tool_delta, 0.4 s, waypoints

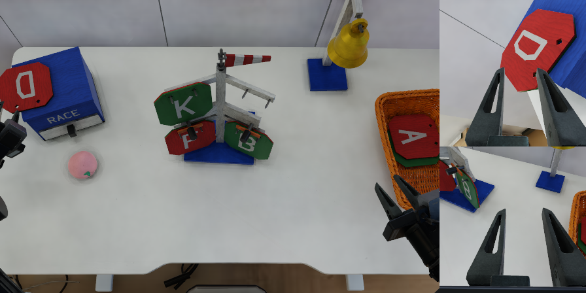R 301 763 224, -37 26 89, 92 -1 39, 36. L -451 859 416, 9 23 97, 63 74 -23, 33. Camera 1035, 0 93 36, 100 0 0

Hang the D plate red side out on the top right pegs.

R500500500500500500501 L456502496502518558499
